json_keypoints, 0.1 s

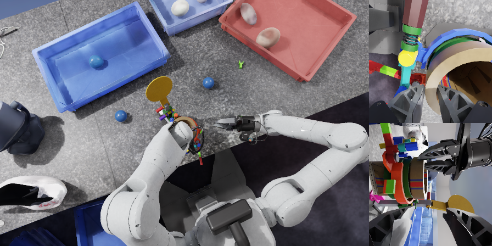R 368 -165 229, 41 91 -4, 5 2 100, 44. L 355 -26 209, 6 -25 -97, 99 14 3, 14. Camera 191 77 1257, 22 -10 -97, -41 -91 0
{"right": {"points": [318.5, -274.6, 234.0, 366.3, -165.9, 197.6, 369.7, -164.8, 261.3]}, "left": {"points": [347.8, 4.2, 325.5, 371.8, -23.2, 209.9, 338.1, -28.0, 209.0]}}

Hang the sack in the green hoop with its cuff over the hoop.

{"right": {"points": [318.4, -274.5, 234.0, 366.2, -165.8, 197.8, 369.5, -164.7, 261.2]}, "left": {"points": [347.8, 4.4, 321.5, 365.0, -24.1, 205.8, 345.2, -26.9, 205.3]}}
